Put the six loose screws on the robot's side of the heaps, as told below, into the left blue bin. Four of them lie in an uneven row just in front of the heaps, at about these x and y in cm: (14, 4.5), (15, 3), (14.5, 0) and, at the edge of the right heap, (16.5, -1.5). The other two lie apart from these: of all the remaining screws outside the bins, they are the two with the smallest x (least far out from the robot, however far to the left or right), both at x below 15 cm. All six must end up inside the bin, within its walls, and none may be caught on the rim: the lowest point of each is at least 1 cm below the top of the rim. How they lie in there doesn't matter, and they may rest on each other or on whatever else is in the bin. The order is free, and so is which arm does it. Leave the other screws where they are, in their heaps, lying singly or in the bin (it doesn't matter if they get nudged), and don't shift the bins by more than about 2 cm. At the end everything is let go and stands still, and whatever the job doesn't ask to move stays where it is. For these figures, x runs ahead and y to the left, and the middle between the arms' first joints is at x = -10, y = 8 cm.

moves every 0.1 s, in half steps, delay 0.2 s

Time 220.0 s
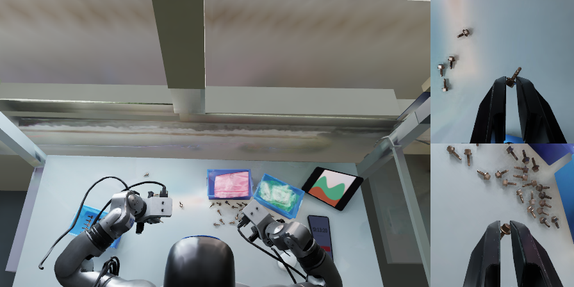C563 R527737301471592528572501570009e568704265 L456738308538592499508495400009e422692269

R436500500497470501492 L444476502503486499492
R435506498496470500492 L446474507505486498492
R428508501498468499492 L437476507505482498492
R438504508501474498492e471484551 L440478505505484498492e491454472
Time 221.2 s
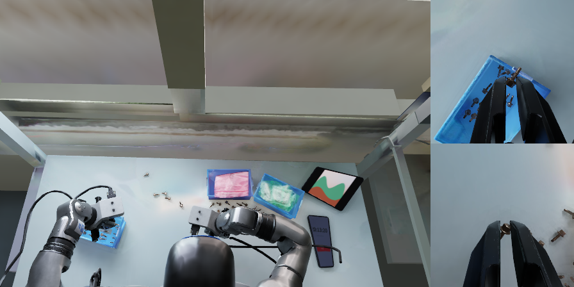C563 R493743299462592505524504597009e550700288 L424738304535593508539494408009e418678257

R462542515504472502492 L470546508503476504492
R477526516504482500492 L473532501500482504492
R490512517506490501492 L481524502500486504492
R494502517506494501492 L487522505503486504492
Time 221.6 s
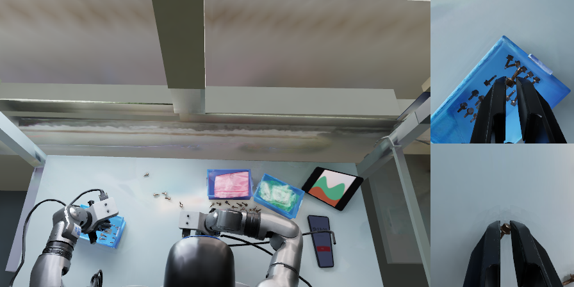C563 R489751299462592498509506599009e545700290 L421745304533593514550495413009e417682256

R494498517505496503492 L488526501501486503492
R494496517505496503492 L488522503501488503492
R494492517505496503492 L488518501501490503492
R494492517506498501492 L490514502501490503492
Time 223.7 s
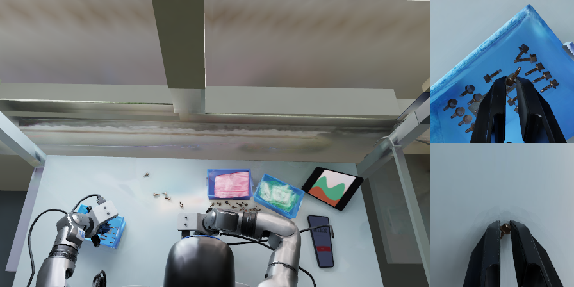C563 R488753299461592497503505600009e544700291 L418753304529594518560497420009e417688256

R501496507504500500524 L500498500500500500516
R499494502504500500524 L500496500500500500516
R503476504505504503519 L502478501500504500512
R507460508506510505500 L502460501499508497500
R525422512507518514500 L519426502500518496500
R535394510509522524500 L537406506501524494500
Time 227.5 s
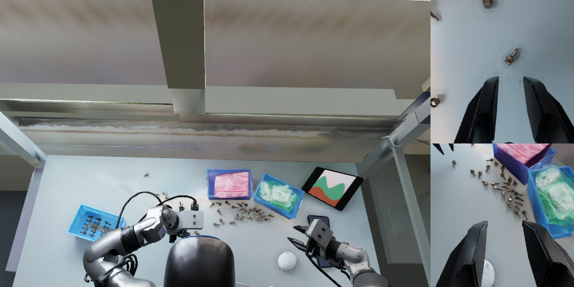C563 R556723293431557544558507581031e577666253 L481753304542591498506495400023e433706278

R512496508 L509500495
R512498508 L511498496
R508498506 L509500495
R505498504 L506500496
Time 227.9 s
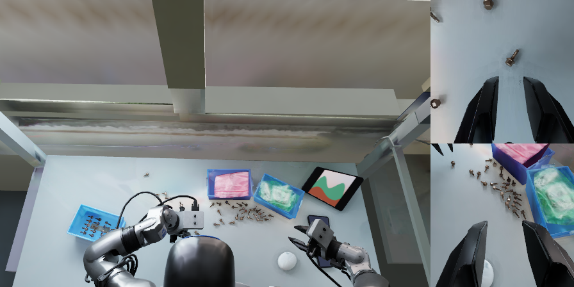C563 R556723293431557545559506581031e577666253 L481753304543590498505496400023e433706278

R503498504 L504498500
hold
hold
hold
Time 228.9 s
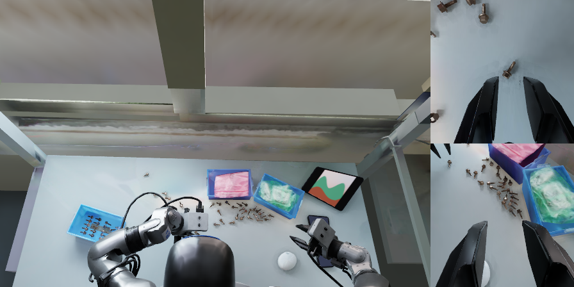C563 R557723294432557546559505581031e577666253 L485754303543590498503496400023e436708279

L502518501
L503520499
L501518498
L500518500
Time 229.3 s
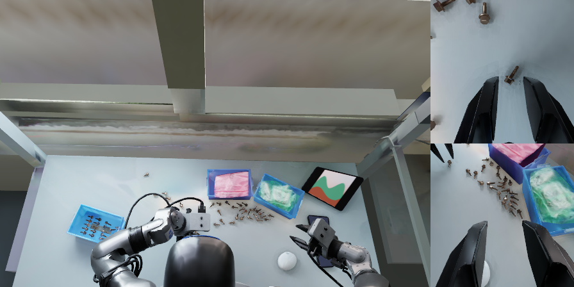C563 R557723294432557546559505581031e577666253 L486757304543590499504497400023e437709279

L498512499497500501476
L498508499497500501476
L499504497500500500489
L499504497500500500492
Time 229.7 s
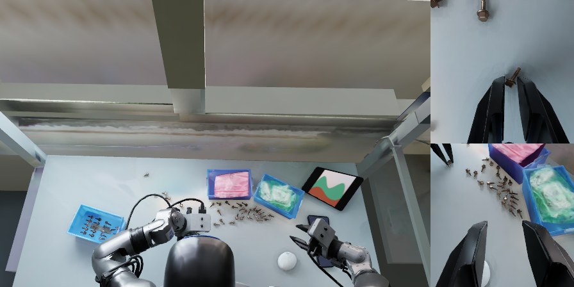C563 R557723294432557546559505581031e577666253 L486758304543590498504496400009e437710279

L499504497500500500492
L499504497497500501492
L499504497
L499504497
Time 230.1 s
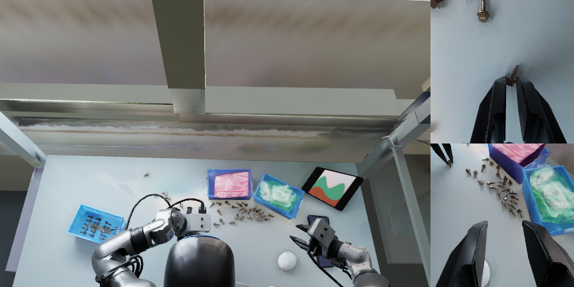C563 R557723294432557546559505581031e577666253 L486758304543590499503497400009e437710279

L499502497
L497502496
L497502496
L499502497
L499502497
L499502497
L488486501500494500492
L477470502500488500492
L444442511500474500492
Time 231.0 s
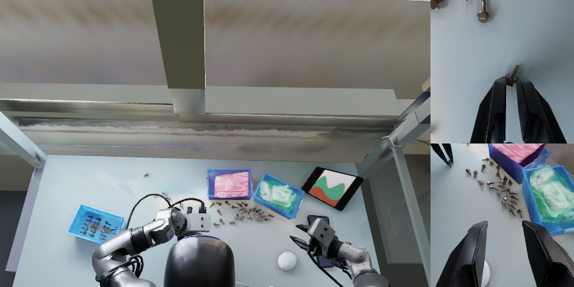C563 R557723294432557546559505581031e577666253 L486758304542591498504496400009e436709278

L423418523504464497492
L415424524504464497492
L427438523504470495492
L432452523504474495492
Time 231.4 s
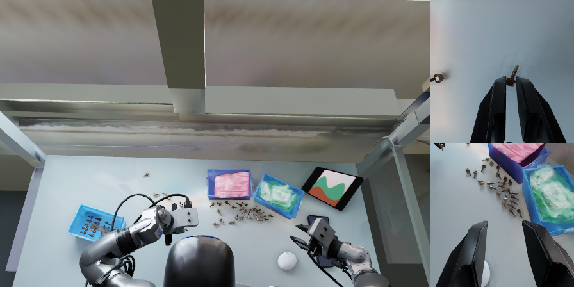C563 R557723294432557546559505581031e577666253 L472749305539592505523496403009e430704275

L451464519504482497492
L450468521504482495492
L440470520504480497492
L421468522505474498492
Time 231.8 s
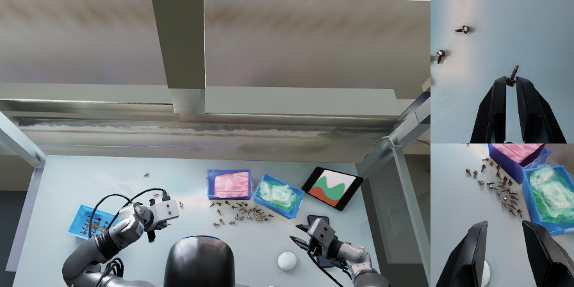C563 R557723294432557546559505581031e577666253 L462744306539591510535495407009e424699269

L445470523506482496492
L443472522508482497492
L435472520507478499492
L417472516506474501492
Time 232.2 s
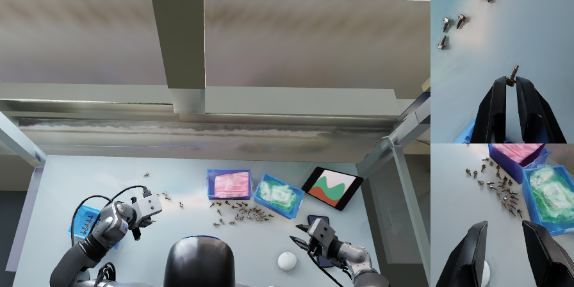C563 R557723294432557546559505581031e577666253 L451741307538591514547494412009e420695263

L442472519507482499492
L439474515507482499492
L431476509507478499492
L413478505506474501492
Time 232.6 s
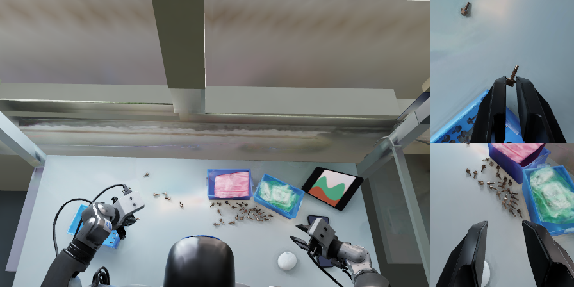C563 R557723294432557546559505581031e577666253 L439739307535592519558494419009e418691258

L439474513511482501492
L440488514511482501492
L436506505508478502492
L425518500506474501492
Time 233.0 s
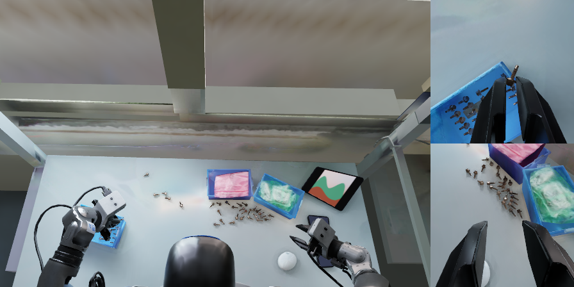C563 R557723294432557546559505581031e577666253 L428739305532592523568494427009e417690254

L441510503507482503492
L461516508507486503492
L476524509506488505492
L482532505505486504492
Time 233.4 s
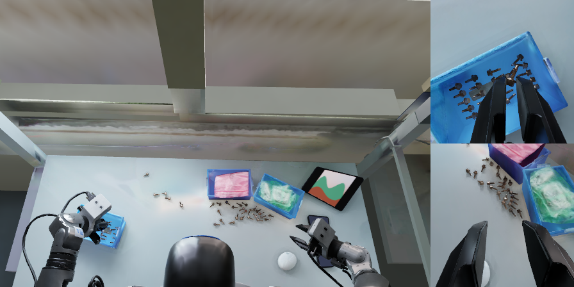C563 R557723294432557546559505581031e577666253 L419743304530591527577494436009e418692251

L485528504503488504492
L485520504503490504492
L485514504503492504492
L488512503503494504492
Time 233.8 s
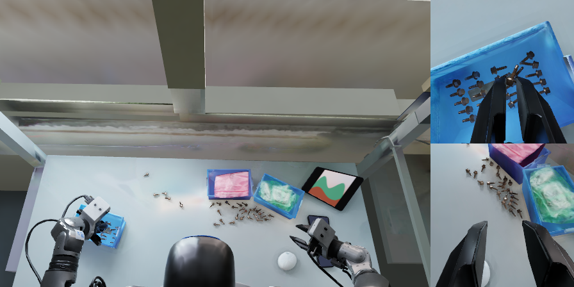C563 R557723294432557546559505581031e577666253 L417749304527591530581495442009e418695251

L489510504503496504492
L488510506503496504492
L488510506503496504492
L491506505
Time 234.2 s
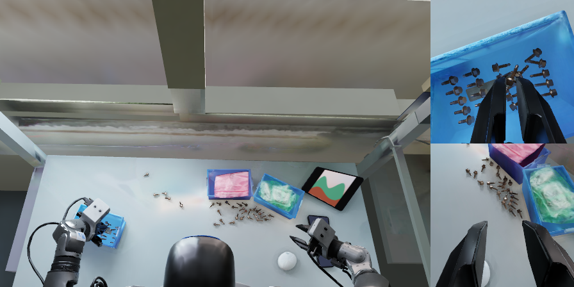C563 R557723294432557546559505581031e577666253 L417752303526592531583495445009e419697251

L491500505
L493496506
L493494506
L495494506
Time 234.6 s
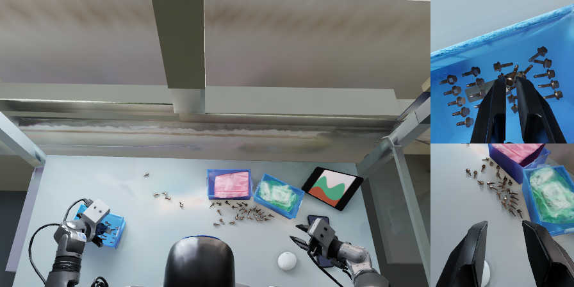C563 R557723294432557546559505581031e577666253 L416754303525592531584495446009e419698251

L495492506
L495494506
L496494505
L496496503
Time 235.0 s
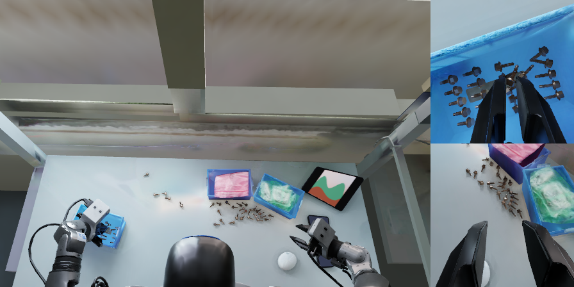C563 R557723294432557546559505581031e577666253 L416754303525592531584496446009e419698251

L497496501
hold
hold
hold
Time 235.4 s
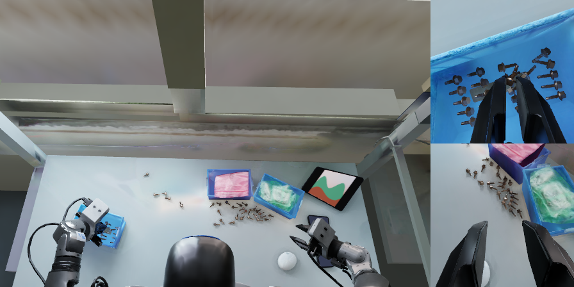C563 R557723294432557546559505581031e577666253 L415753304524592532584497446009e419698251

hold
L500498500498500499516
L500498500500498500516
L500478500499504497512
L503458499499510497500
L525426508501522498500
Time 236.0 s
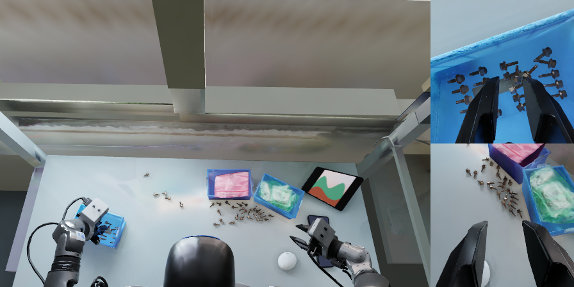C563 R557723294432557546559505581031e577666253 L415752304523592532584498446023e419696251

L550406517502530496500
L572428521502530496500
L582462519500524496500
L589490514498522495500
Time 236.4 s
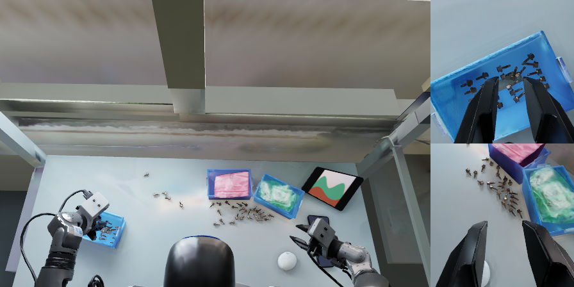C563 R557723294432557546559505581032e577666253 L420738307527592529575499434023e417691253

L586506506495522497500
L583516502494522499500
L585522498494520499500
L556520494494512499500
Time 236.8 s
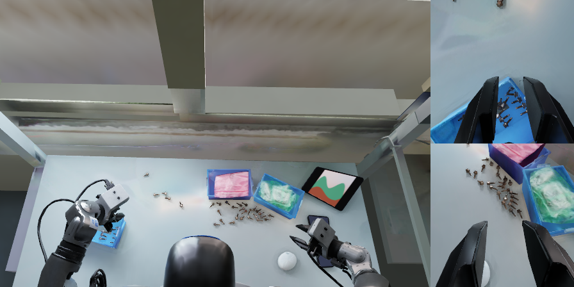C563 R557723294432557546559505581032e577666253 L435736311534590526564498423023e418690259

L555522491493514501500
L561524493495516502500
L580524498497522501500
L552522494497514501500
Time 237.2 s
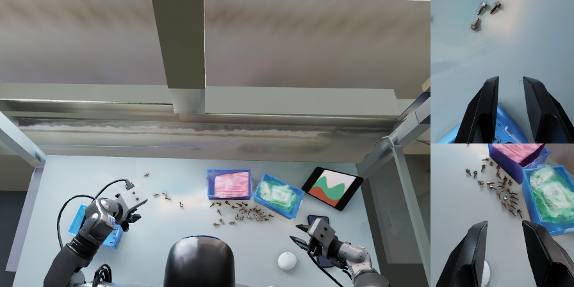C563 R557723294432557546559505581032e577666253 L447738312537590521556496418023e420694264

L550524493499514502500
L559524493499516502500
L580526494499522502500
L552520494499516502500
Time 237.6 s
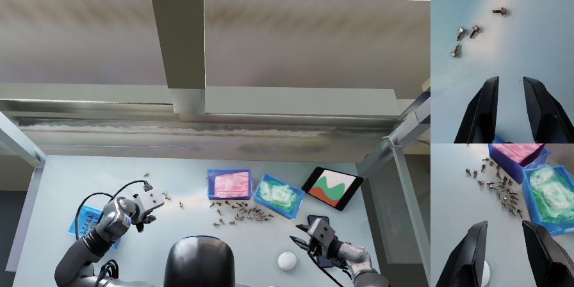C563 R557723294432557546559505581032e577666253 L457742311539590517548496412023e423698269

L551524491498516504500
L561524493499518502500
L581526492500524500500
L552520494499516502500
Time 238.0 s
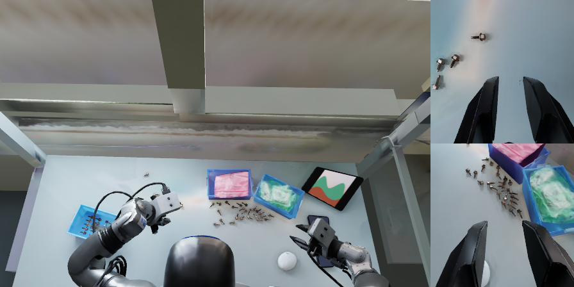C563 R557723294432557546559505581032e577666253 L468745311541590513539495408023e428702275

L552520494501514503500
L562520496501516503500
L578520495502522501500
L551516495501516503500
